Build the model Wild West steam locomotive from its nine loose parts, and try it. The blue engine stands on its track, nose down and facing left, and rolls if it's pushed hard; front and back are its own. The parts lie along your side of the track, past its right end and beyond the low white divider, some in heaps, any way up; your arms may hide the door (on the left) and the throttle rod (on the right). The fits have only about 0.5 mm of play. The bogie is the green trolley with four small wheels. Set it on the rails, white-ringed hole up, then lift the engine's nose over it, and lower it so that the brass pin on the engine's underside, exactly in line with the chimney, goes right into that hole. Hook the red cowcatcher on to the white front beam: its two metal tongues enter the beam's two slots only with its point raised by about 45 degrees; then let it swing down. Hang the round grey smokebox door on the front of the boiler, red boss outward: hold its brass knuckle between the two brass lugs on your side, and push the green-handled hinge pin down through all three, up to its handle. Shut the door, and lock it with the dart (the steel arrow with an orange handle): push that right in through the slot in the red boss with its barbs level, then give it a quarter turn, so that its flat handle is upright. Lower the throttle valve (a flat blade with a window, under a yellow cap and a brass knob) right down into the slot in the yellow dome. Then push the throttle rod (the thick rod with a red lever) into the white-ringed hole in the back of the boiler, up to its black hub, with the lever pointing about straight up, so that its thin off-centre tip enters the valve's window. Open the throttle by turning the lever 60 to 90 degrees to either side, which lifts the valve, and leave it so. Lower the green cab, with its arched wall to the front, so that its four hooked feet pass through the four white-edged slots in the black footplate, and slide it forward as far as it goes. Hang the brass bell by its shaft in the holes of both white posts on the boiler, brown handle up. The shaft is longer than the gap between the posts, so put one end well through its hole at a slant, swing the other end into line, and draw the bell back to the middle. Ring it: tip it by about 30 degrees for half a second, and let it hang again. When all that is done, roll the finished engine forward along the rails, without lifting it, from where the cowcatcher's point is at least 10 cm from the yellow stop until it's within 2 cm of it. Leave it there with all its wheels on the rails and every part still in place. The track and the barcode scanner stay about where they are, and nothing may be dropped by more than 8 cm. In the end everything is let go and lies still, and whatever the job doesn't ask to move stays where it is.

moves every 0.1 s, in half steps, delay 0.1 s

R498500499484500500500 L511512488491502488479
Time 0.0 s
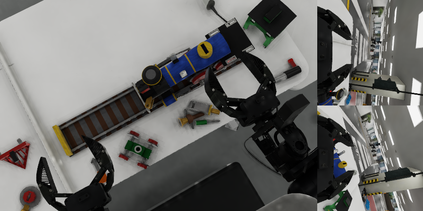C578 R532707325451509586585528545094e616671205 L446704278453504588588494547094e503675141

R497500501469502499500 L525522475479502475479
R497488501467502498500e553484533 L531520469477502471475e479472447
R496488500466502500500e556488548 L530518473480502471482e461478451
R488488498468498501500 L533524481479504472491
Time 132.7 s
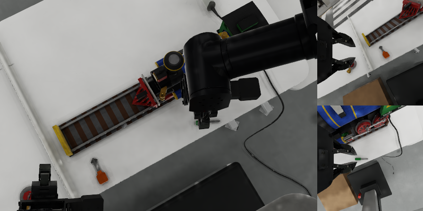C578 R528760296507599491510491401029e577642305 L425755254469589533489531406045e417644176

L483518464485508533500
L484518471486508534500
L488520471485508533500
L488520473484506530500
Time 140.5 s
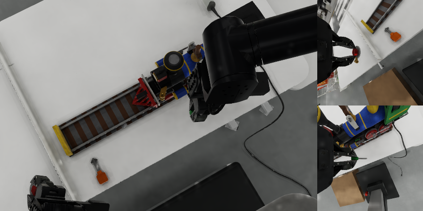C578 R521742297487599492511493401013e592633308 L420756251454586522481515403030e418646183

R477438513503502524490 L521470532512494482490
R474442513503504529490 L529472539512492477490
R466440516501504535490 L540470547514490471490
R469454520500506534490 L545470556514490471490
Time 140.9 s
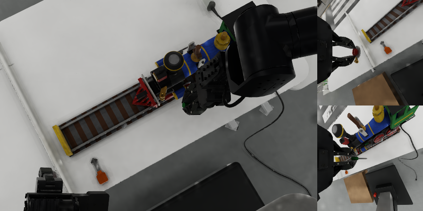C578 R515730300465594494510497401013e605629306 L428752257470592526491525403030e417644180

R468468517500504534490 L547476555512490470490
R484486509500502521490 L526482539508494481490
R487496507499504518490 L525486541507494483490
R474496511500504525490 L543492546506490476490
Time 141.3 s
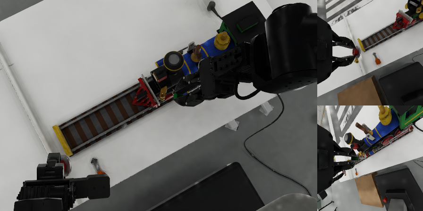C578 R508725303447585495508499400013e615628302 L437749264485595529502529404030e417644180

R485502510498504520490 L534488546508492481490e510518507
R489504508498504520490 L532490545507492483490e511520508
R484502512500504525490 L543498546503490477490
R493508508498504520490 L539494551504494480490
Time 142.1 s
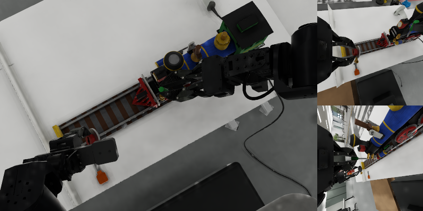C578 R501724307421561497504501400013e623633296 L456748282513594533522530407030e421650188

R500504504498504524490 L543498551500490475490
R504508505498504520490 L533496548503492479490
R505510503497504521490 L530496546502492480490
R500504500499504527490 L539498549499490477490
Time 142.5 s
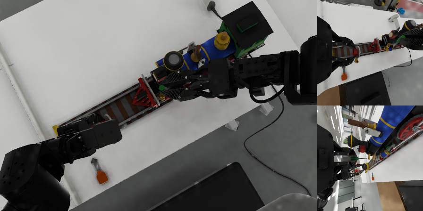C578 R500723307411546498502501400013e624638294 L465748290527590533532524408030e425654193

R504510500499504518490 L533496543500492479490
R504510500498502520490 L531498540498492478490
R497500505500504530490 L539498546495492475490
R503510504498504520490 L533496540499494481490
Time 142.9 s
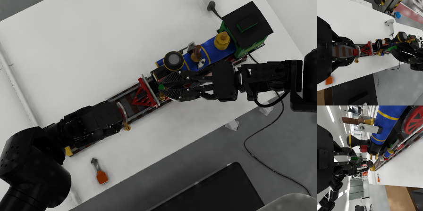C578 R500722308404528500500501400013e622644292 L476748299542585533540516410030e429658199

R504512500 L526498539499492481490e531524523
R500502504 L532500538496492477490e536526526
R498498504 L534498539495492479490
L512500525499494490490
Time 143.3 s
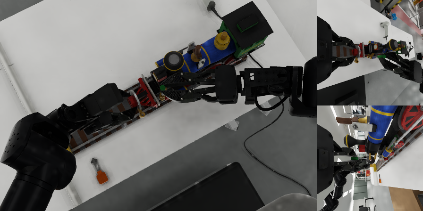C578 R501724307403526500500500400013e621648290 L483748306552578533546507411030e435662204

R498498504 L507498520499496493490
L512498520499496490490
L516496520499498490490
L509498516498498492490
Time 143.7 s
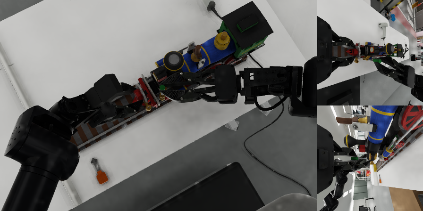C578 R500724308403526501499500400013e621648290 L487748309557575533548503412030e439663208

L506498515499496493490
L505498516501496494490
L506498515500498496490
L507498513498498495490
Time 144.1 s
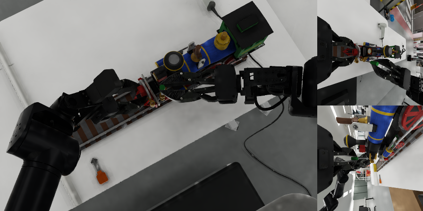C578 R500724308403526501499500400013e621648290 L489748311560573534549500413030e441664210

L505498512498498495490
L500498509
L496496507
L497494505
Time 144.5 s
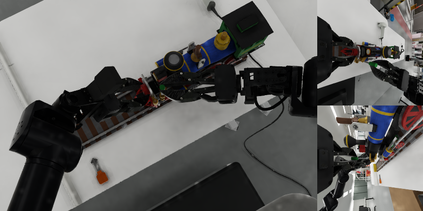C578 R500724308403526501499500400013e621648290 L490748312562571533549498413030e443665212

L497494505
L495494504
L494496506
L495496504
hold
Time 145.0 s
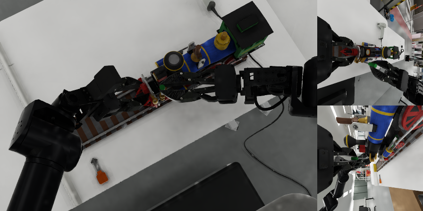C578 R500724308403526501499500400013e621648290 L490748313561571534550498413030e443664212

hold
hold
L504500502503500499490
L507500504
L507502504
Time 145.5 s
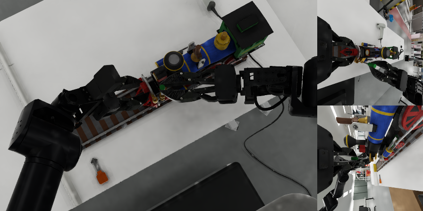C578 R500724308403526501499500400013e621648290 L490747313562571534549499413030e443664212

L506504501
L506504501
L506504501
L510504503
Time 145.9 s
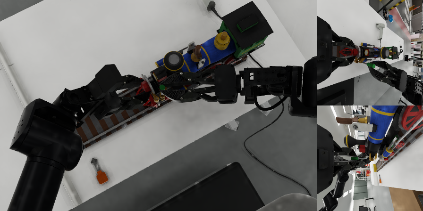C578 R500724308403526501499500400013e621648290 L491747314562570535549499413030e444665212

L510504503
L511504506
L513502505
L515500506
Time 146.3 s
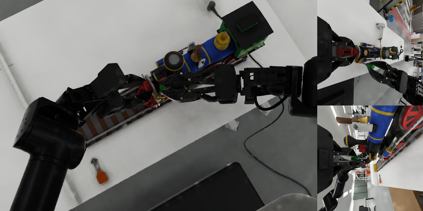C578 R500724308403526501499500400013e621648290 L493747315562571534550499413030e445665213

L512500507
L509500505
hold
hold
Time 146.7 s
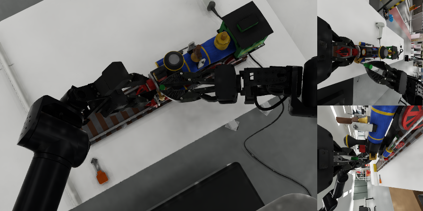C578 R500724308403526501499500400013e620648290 L494747315562571534550499413030e445665214

hold
R500506500
R503512499
R503512499
R502510496
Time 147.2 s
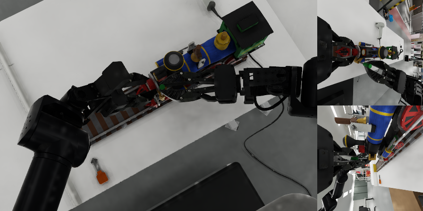C578 R501725308403526501499500400013e620649290 L494747316562571535550499413030e445665214

R500508496
R501508498
R501512498
R501514498
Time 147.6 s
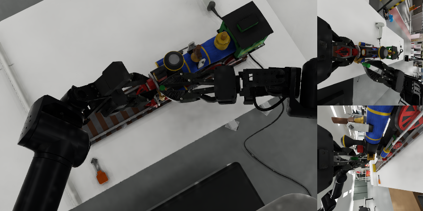C578 R500727308403525501499500400013e619650290 L494747316562571535550499413030e445665214

R502516496
R501516498
R501516498
R501516498
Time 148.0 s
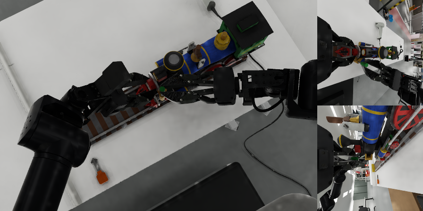C578 R500729308403525501499500400013e617652289 L494747316562571535550499413030e445665214

R501516498
R501516498
R501510498
R501510498
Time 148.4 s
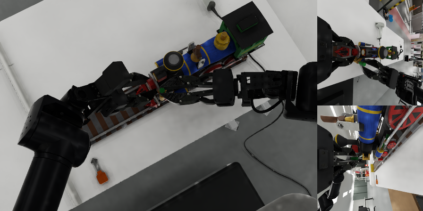C578 R500732308403526501499500400013e616654289 L494747316562571535550499413030e445665214

R501512498
R501516498
R501516498
R501516498
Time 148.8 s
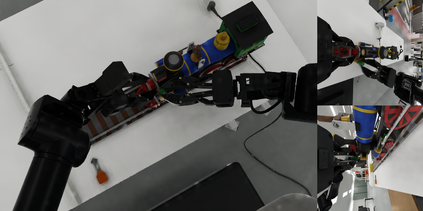C578 R500735308403526501499500400013e614656288 L494747316562571535550499413030e445665214

R501516498
R501510498
R501504498
hold
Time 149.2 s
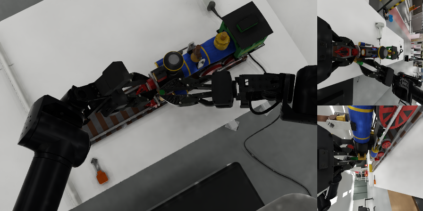C578 R500736308403525501499500400013e613657288 L494747316562571535550499413030e445665214

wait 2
R501502498500498500514 L500500500500500500514
R501502498500498500510 L500500500500500500510
R500502500500500500508 L500500500500500500508
hold
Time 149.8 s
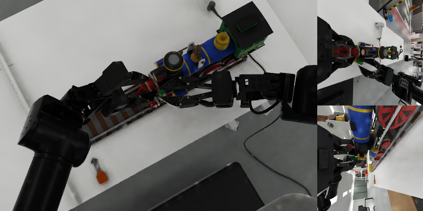C578 R500737308403525500500500400021e613657288 L494747316562571535550499413038e445665214

hold
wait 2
R520494502 L486486492
R538488500 L474472486
R544482499494502503507 L468474480497490501500
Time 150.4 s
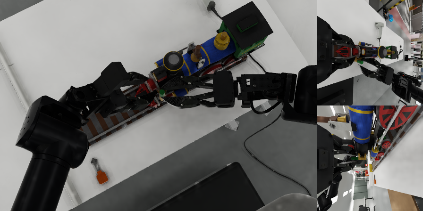C578 R504736308403525501499500400021e615656287 L492745314562571534550499413038e443665211

R535476494486506508507 L475482475493480501500
R525464491480510512506 L487496470490472501500
R523454492475510516500 L491504470487468502500
R526442494476510519500 L495506468487470502500
